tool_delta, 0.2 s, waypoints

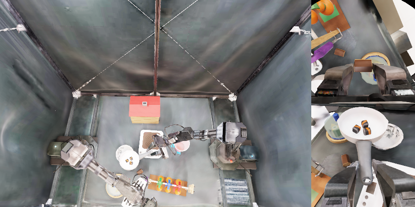R -23 1113 204, -83 42 -36, -33 15 93, 20. L -100 1086 5, -10 99 9, -57 2 -82, 35. Camera 1233, 2 90 43, 100 -2 0

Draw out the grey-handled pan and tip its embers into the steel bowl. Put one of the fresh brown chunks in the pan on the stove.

R505494515503500499487 L502494505499499495486
